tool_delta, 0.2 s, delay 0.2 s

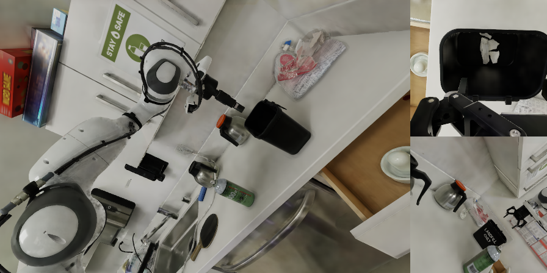R -104 206 610, -1 100 2, -16 -2 99, 88. Camera 454, -39 23 89, 51 86 0

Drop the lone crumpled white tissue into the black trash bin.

R493501500503498501500
